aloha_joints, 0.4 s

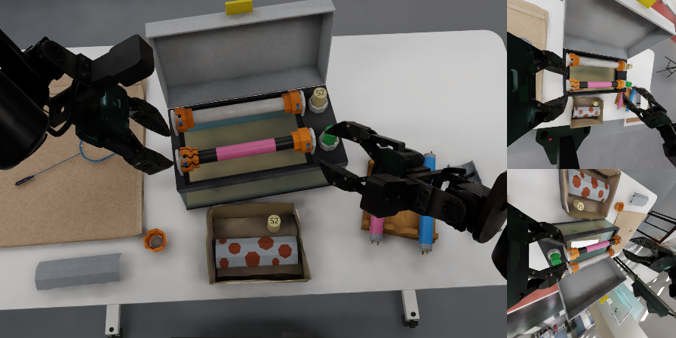R joints -44 -69 70 -119 -12 13 6, 491 -122 159, 61 62 -49, 72 -19 66, 46. L joints -66 51 -63 -104 24 53 -64, 482 145 181, 2 -49 -87, -99 -15 7, 54. Camera 152 5 824, 41 0 -91, -2 -100 -1
[-1.157, 0.897, -1.107, -1.807, 0.419, 0.919, -1.117, 0.57, -0.768, -1.198, 1.222, -2.081, -0.214, 0.225, 0.106, 0.48]

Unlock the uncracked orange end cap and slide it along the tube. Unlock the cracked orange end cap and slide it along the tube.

[-1.157, 0.897, -1.107, -1.807, 0.419, 0.919, -1.117, 0.57, -0.844, -1.165, 1.196, -2.081, -0.003, 0.253, 0.399, 0.50]
